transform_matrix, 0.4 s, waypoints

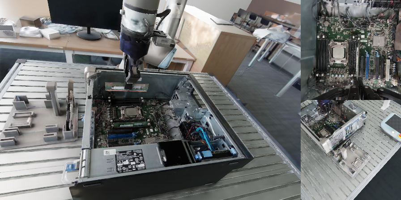R 393 -93 217, 0 0 -100, 100 1 0, 3. Camera 774 -177 505, -70 31 -64, 22 95 22
matrix: -0.007 1.000 -0.002 0.393 1.000 0.007 -0.001 -0.093 -0.001 -0.002 -1.000 0.217; gripper: 0.003

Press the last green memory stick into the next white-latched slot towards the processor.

matrix: -0.006 1.000 -0.001 0.391 1.000 0.006 -0.001 -0.061 -0.001 -0.001 -1.000 0.097; gripper: 0.000
